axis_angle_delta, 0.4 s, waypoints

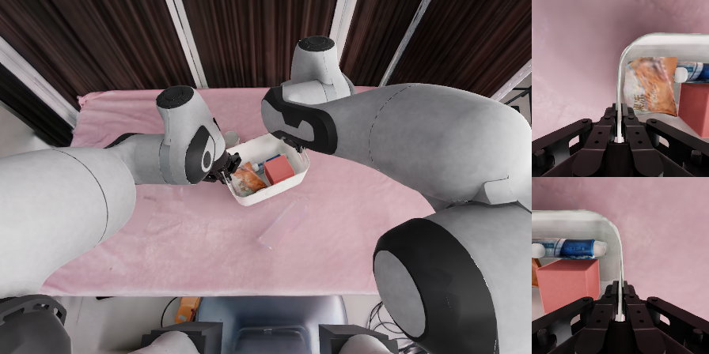R 561 -95 144, -13 1 -99, 42 -91 -7, 4. L 463 119 141, -7 -12 -99, 43 -90 8, 4. Camera 154 -23 866, 40 4 -92, 1 -100 -3

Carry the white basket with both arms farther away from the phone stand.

right position: -0.7 0.1 0.8; rotation: 0.35 -0.54 -0.77 0.7; gripper: 0.0
left position: -0.9 0.3 1.1; rotation: 0.95 -0.06 0.30 0.7; gripper: 0.0
